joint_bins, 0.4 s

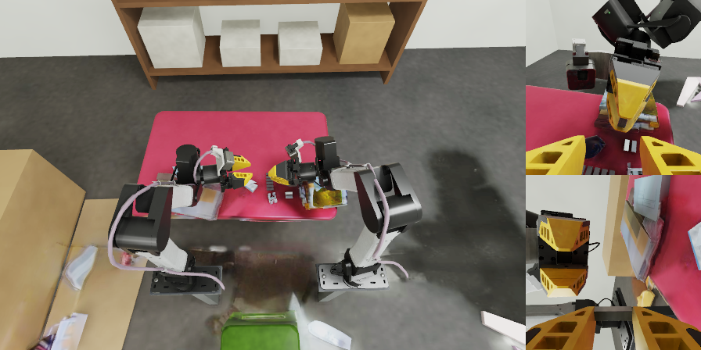R joints 13 99 41 17 -71 42, 292 -20 129, 2 98 -20, 16 -20 -97, 24. L joints -6 91 29 44 74 15, 291 60 166, 17 -98 -9, -99 -17 2, 34. Camera -151 13 910, 49 0 -87, -2 -100 -1

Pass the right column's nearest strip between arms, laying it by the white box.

128 142 113 213 123 191 34 122 154 129 181 134 107 89
